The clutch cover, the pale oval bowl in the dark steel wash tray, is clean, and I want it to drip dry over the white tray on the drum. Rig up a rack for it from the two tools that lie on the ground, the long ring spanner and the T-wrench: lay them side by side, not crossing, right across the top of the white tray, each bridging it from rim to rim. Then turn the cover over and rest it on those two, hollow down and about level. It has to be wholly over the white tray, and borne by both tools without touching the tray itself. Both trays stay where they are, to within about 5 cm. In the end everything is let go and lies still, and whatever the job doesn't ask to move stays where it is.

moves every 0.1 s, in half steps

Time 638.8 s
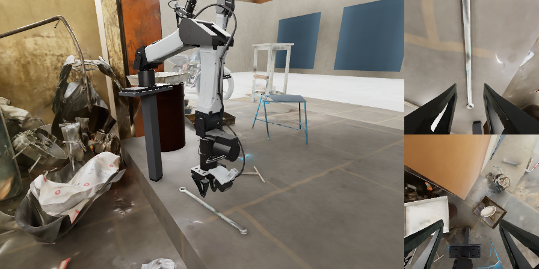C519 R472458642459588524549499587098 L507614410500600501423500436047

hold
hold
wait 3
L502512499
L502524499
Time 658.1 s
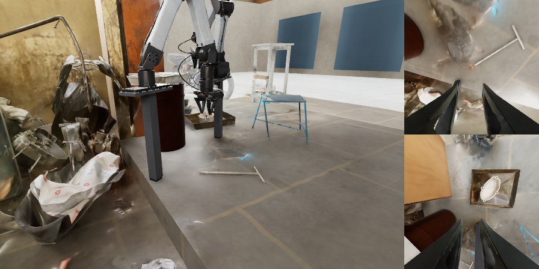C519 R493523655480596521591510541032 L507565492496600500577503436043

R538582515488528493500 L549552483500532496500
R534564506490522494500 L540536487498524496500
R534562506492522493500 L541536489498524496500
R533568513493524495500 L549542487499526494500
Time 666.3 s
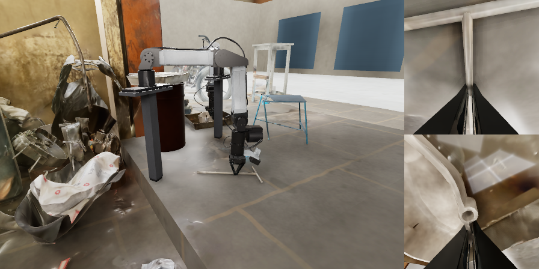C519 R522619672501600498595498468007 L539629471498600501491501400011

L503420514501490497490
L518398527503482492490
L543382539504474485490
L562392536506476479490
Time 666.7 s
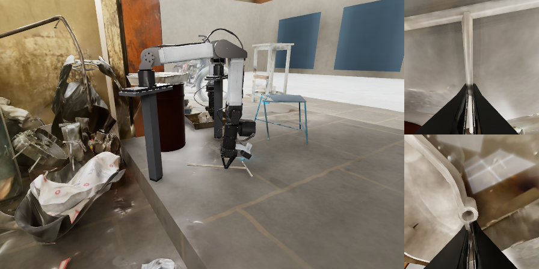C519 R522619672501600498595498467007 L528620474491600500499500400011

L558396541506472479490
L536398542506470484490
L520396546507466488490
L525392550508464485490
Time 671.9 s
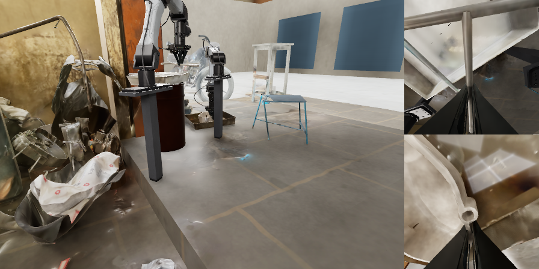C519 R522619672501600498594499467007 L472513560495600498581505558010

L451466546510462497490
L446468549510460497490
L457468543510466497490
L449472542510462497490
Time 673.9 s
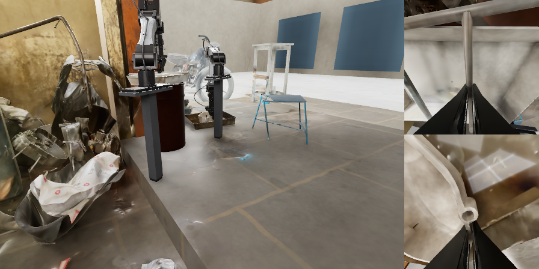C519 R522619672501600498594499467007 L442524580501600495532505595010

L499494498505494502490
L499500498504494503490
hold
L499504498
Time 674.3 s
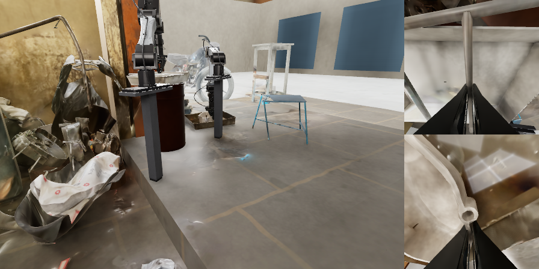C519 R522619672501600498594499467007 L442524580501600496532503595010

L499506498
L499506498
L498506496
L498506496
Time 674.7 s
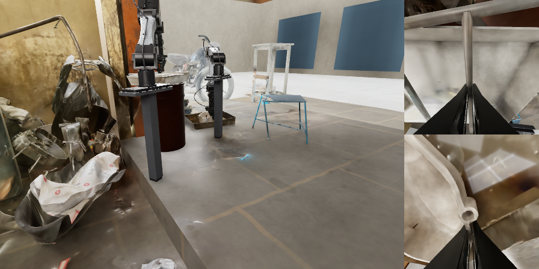C519 R522619672501600498594499467007 L442524580501600497532503595010

L498506496
L498506496
L498506496
L498506496
L498506496
L498506496499496503526
L498506496501496502526
L500504496499496503518
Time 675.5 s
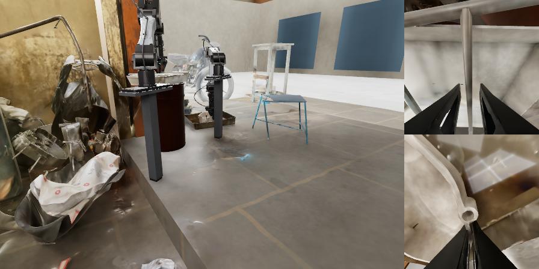C519 R522619672501600498594499467007 L442526580501600496531503595035

L498494496
L498488501
L498488501
R500494500 L499484503
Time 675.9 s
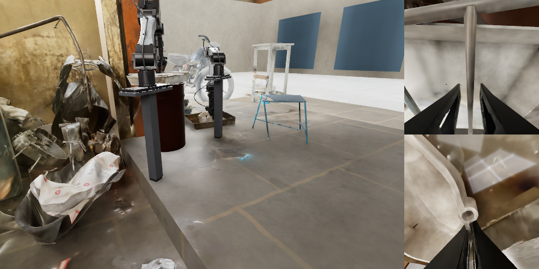C519 R522619672501600498594499467007 L442526580501600496530504595035

R500486500 L499482503
R500466500 L498470505
R499448507 L499460507507500501500
R498418519 L500444513514500502500
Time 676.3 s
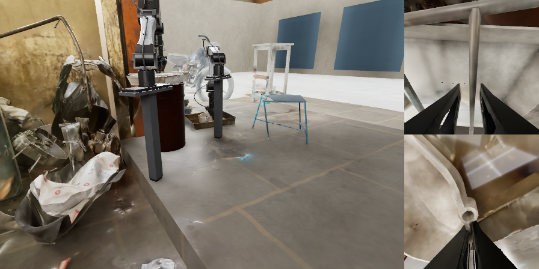C519 R522618666500600493594497467007 L442525579501600495529505595035

R500394545513500498493 L500432513519500502500
R491374560519494502493 L496412511529504499500
R485368561521490506493 L496394506536506496500
R476366534517484512493 L496386497540512491500
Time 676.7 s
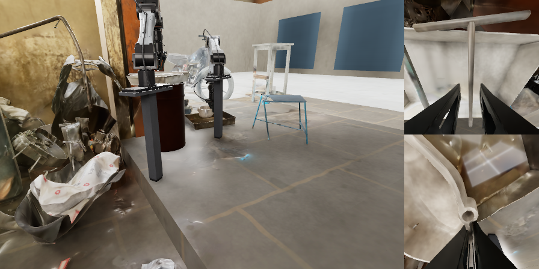C519 R521600664498600492595499468007 L441517580500600506530495595035

R471370505512476516493 L492390488540518487500
R465370484508470521493 L490398480540524481540
R460368477508464525493 L490404476540530478540
R460378491511466523493 L498414477536530478540
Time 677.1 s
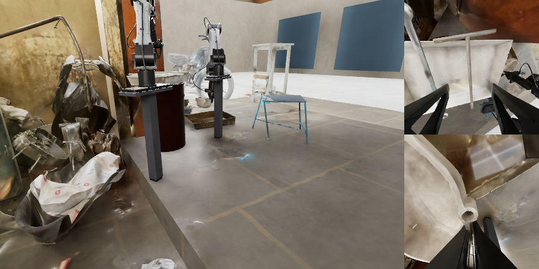C519 R518581655490599486598507479007 L437504577508597524535474590080

R461392501514466524493 L504420480532530480524
R463404502513470522493 L508428485531530481512
R470428508513476518493 L511442490524526486500
R470430503513476518493 L510440488526524485500
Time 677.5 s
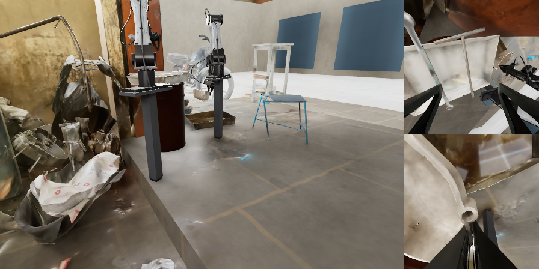C519 R514569650483597485598516490007 L436497574519593533540462584097

R470422499511474519493 L507436488528524484500
R466410490509472522493 L504428485532526484500
R469430504512478521493 L505434488530522488500
R466430503514478520493 L510434488530522488500
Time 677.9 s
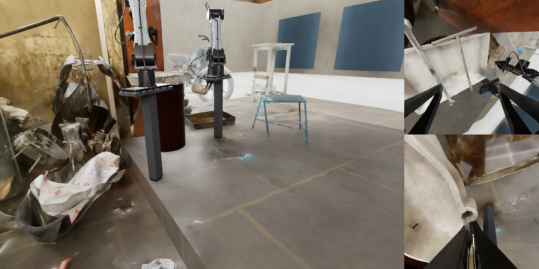C519 R512558646478596481598522499007 L434492572527588540543452577097

R467424492511476522493 L511436486529524486500
R464412480509472522493 L506430484531524485500
R465432497513476522493 L507438488528520489500
R462434496513478522493 L512442488524520490500
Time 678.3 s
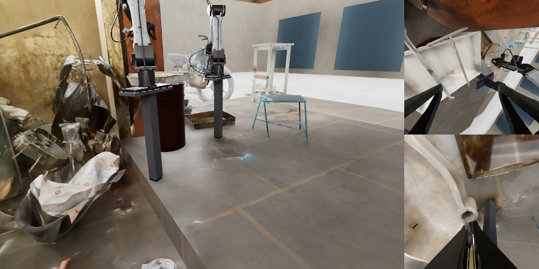C519 R510548641474594478596528508007 L433486571535582546544442569097

R461428483510476524493 L515446486522520491500
R457416472508474525493 L510446484524520490500
R460434491512478525493 L509446487522516491500
R457436490512478525493 L512450488519514493500
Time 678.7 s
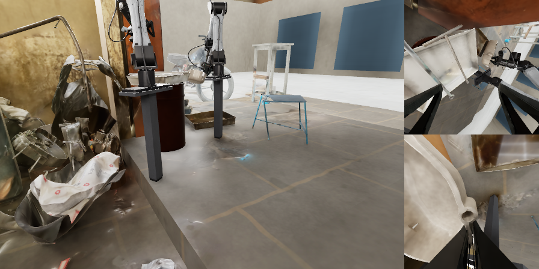C519 R506539634470592473592535516007 L432484570540578548545437564097

R455432482508478525493 L514454489518512496500
R450418471507474528493 L511454490518512496500
R454434491511480528493 L509454491518510496500
R448434494514480529493 L510458493516508497500
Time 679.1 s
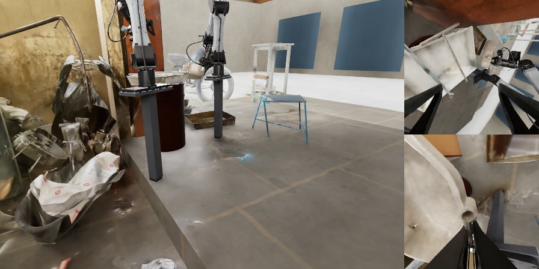C519 R503531626468589467588541524007 L433482570543576549545435561097

R444428490512480530493 L512460492515508499500
R436416478510476531493 L512462492513508500500
R443430497514482529493 L510464493513508500500
R437432495513484531493 L510464493513506498500
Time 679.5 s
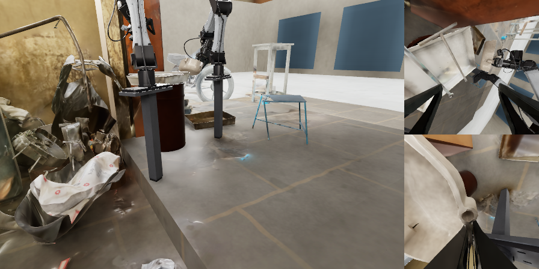C519 R498524620466586463582546533007 L433481570544574551546433559097

R431430482510484531493 L508470494511506499500
R424420468507480532493 L505480496506504499500
R433430481506488530493 L504494498
R429432481504490531493
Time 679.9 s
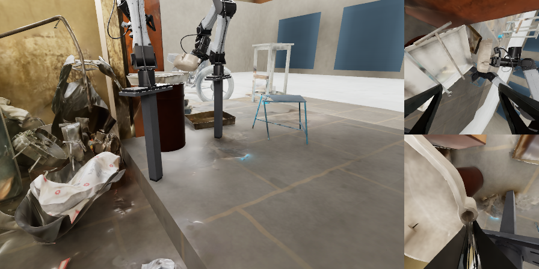C519 R492518613465585459575551542007 L434477569545572552547431555097

R421432474503488530493
R411424463501486533493
R423430475500492531493
R417432476501494533493
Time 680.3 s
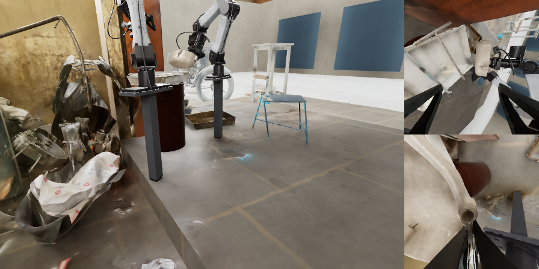C519 R485515606466583455569554548007 L434477569545572552547431555097

R409434469501490533493
R401428457499488534493
R419430466495494531493
R416430465493494530493
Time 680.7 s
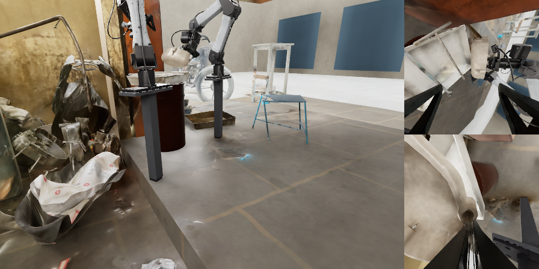C519 R476513600465581453562558553007 L434477569545572552547431555097

R409430464495490531493
R405428460496488533493
R419432466493490528493
R430436470493492526493
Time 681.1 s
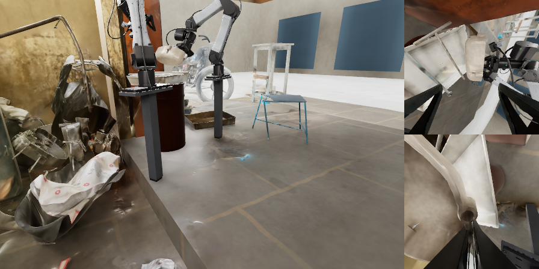C519 R468511595464579451556560556007 L434477569545572552547431555097

R431438473493492526493
R430436476494492529493
R434434479494492529493
R439434481495492527493
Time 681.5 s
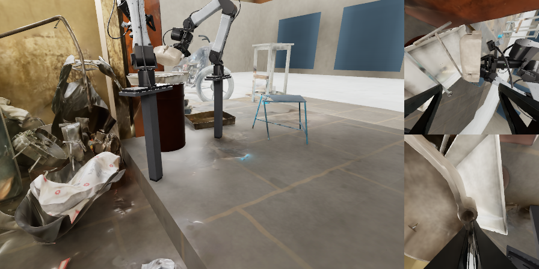C519 R464511592464579450555561557007 L434477569545572552547431555097

R444434481495492527493
R443434483496492529493
R443434483496492529493
R441434484496492529493
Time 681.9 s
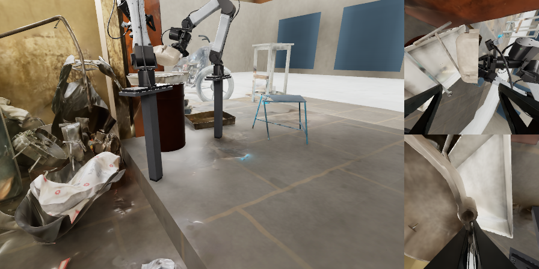C519 R462511590465578449554562557007 L434477569545572552547431555097

R444434485496492529493
R450434489496494529493
R454434491496494529493
R455434491496494529493
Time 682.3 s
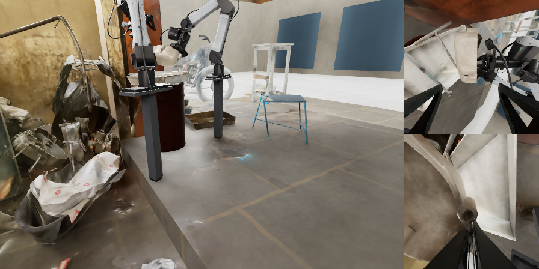C519 R460511590465578448554562557007 L434477569545572552547431555097

R455434491496494529493
R455436491496494529493
R464442491497494526493
R479458493497496517493
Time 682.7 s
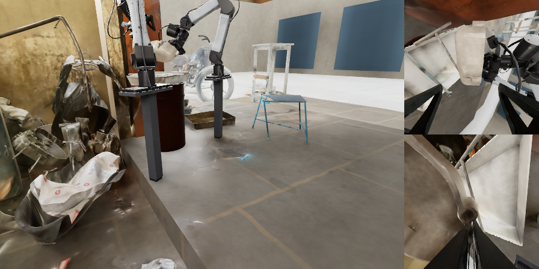C519 R456506589459574447547567557007 L434477569545572552547431555097

R491474495498498510493
R496484500501498506493
R498492501
R499496503
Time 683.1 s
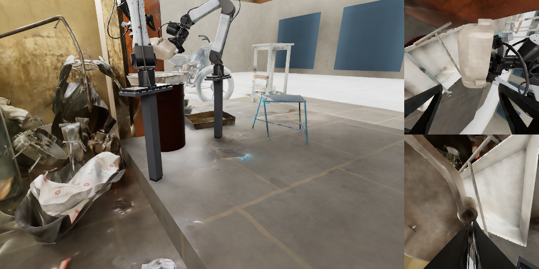C519 R455503589457572446544569557007 L434477569545572552547431555097

hold
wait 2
L505508511
L511516522
L516530532
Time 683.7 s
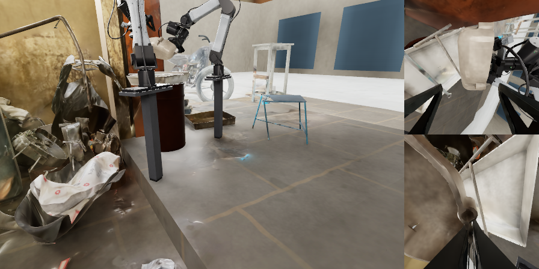C519 R454503589457572446543569558007 L433478571544572554546430555097

L526538534
L530542530
L524538513492500497500
L521544507492500497500
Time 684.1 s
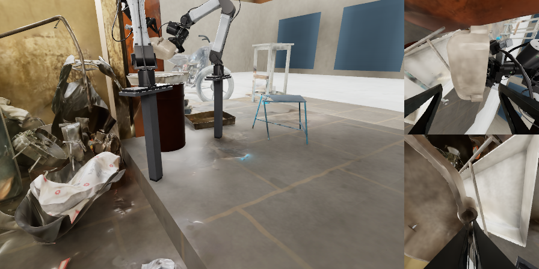C519 R455503589457572446543569558007 L436480576544571555547430553097

L521544506492500497500
L522546505492500497500
L521546503489502496500
L521544501489502496500
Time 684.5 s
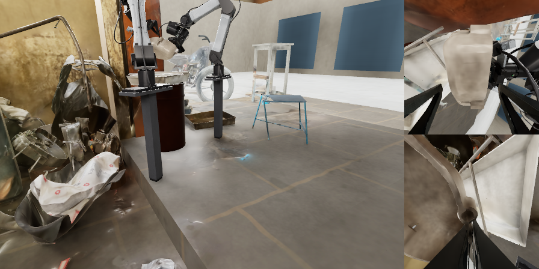C519 R455503589457572446543569558007 L437482578543571556547430553097

L518538500492502497500
L518534500495502498500
L520536499493502499500
L521538497492502497500
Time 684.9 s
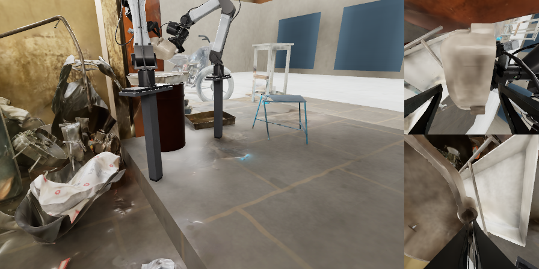C519 R455503589457572446543569558007 L438484580544571555547430554097

L518536496492502497500
L514534493492502497500
L513532494492502497500
L514530493492502497500
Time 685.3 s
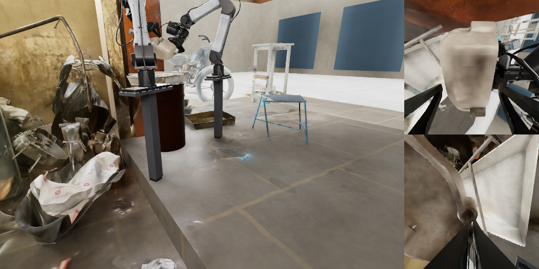C519 R455503589457572446543569558007 L439485580544571555546430554097

L514530493493502499500
L511524495495502498500
L505514497497500499460
L501506497500500500460
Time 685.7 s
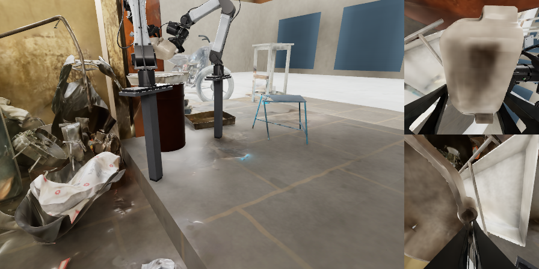C519 R455503589457573446544569558007 L440488579545572553546431555071

L501502497500500500460
L498500496498500501460
L498500496498500501460
L498500496498500501460
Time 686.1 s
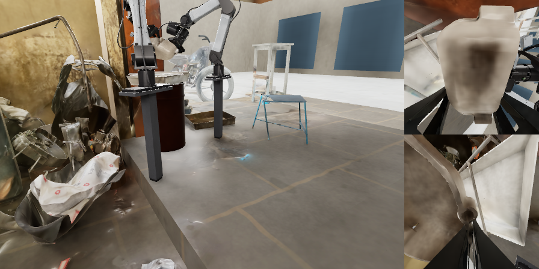C519 R455503589457573446544569558007 L441488579545572553546430555066

hold
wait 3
R499498498498500501523
R499498498498500501523
R500504500500502500516 L499496503
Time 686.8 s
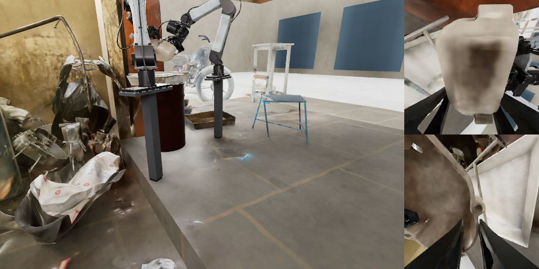C519 R454500588455570445541571558029 L440490578544575550546433559065

R506518504501502493500 L503484510508502498490
R506518504503502492500 L503486510508502498490
R506518504503502492500 L504486509508502498490
R508514507501502493500 L504486507508502498490
R510510511501504493500 L504486507506502499490
R516500514501502493500 L504486505505502497490
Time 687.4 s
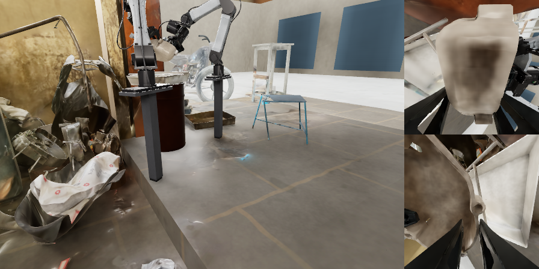C519 R454500589455570445541571557030 L440490578543574551547433558065

R522490518501500493500 L504486503
R527478532 L505488502
R528472540 L504488500
R526474554507500501500 L504488500503502501490
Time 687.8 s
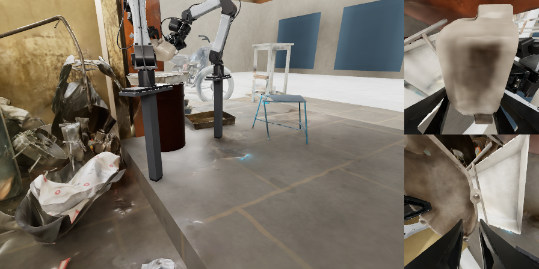C519 R458494593456570444543572555030 L440490579544574551547433557065

R525484566509498500500 L504490500502504504490
R521498579508496498500 L504490498498506510490
R516510588508494498500 L505490496497508517490
R513518572507492496500 L503488501500508518490
